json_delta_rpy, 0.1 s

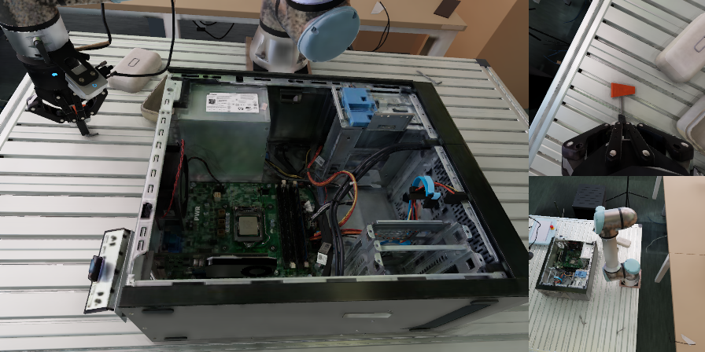R 275 -402 13, 0 0 -100, -43 90 0, 2. Camera 735 -123 484, -59 11 -80, 5 99 10

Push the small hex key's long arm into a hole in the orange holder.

{"arm": {"position": {"x": -0.9, "y": -0.8, "z": -0.2}, "grip": 0.00}}
